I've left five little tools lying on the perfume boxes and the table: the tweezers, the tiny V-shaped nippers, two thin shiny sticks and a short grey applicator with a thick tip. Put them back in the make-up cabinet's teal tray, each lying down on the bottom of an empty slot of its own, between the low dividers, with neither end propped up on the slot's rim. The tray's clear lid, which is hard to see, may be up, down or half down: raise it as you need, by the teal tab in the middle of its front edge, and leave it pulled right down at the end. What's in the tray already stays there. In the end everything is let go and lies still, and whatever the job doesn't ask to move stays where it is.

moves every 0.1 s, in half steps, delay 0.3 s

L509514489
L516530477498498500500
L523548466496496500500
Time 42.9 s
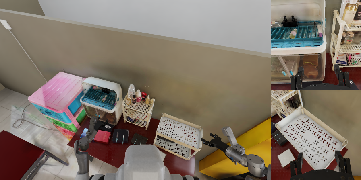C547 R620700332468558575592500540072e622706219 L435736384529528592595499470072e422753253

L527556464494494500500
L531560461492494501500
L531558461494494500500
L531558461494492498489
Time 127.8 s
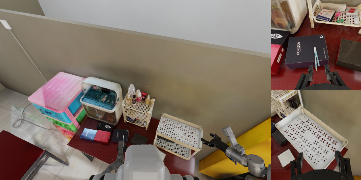C547 R620700332468558575592500540072e622706219 L476791351504551586600500495028e406741255

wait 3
L499520518502498500500
L501540534506496500500
L499546538506496500500
L501546534504498500500
L500538526
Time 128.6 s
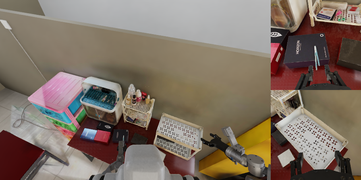C547 R620700332468558575592500540072e622706219 L476794353503550587600500496028e407743255

L499532518
L501516510502500500495
L500502504502500500495
L502498502500502500492
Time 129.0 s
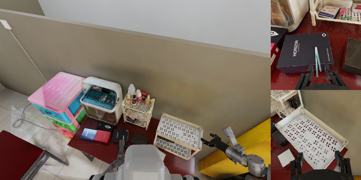C547 R620700332468558575592500540072e622706219 L476803359502548588600500498028e411747257

L502500502500502500492
L500498502500500500492
L502498500500500500492
L500498500500500500492
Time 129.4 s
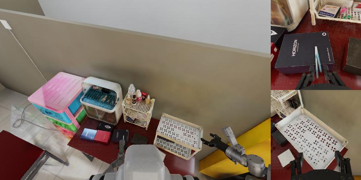C547 R620700332468558575592500540072e622706219 L476804360502547588600500497021e412747258

L500498502500500500494
L500498502500500500495
L500498500500500500495
L500498500500500500495
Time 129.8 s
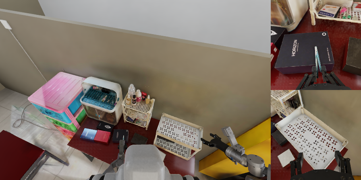C547 R620700332468558575592500540072e622706219 L476804360502547588600500497013e412747258

L500486502500500500506
L500474502
L498448500
L494430500
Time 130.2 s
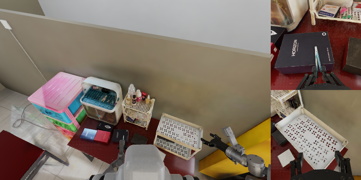C547 R620700332468558575592500540072e622706219 L476804360503548588600500497012e412747258

L486418501e479480488
L478414502e475476488
L474428502
L476442504
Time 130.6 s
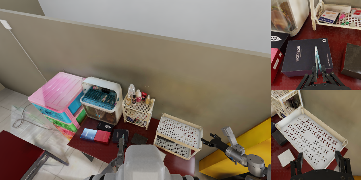C547 R620700332468558575592500540072e622706219 L475794360502548588600500497012e409745258

L486470503
L496488500
hold
hold
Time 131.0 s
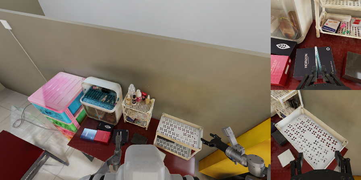C547 R620700332468558575592500540072e622706219 L470781360503547588600500497012e404740256

Le516512477
Le533522455
Le542526447
Le546524448
Le550522448
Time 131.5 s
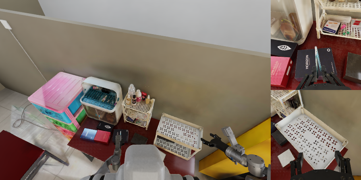C547 R620700332468558575592500540072e622706219 L470780361503547588600500497012e406741253

Le552520452
Le555518454
Le557516455
hold
